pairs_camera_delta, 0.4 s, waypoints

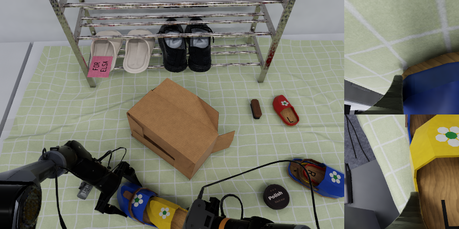R 38 282 680, -60 20 77, 38 -78 50, 64. L -120 239 743, 58 63 52, 39 -77 51, 83. Camera 777, 0 -54 -84

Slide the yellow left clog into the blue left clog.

R: position x=-39 y=-11 z=+14 rotation rx=+0.3 ry=-1.0 rz=+1.2 grip=-41 | L: rotation rx=+0.0 ry=+0.1 rz=+0.0 grip=-39
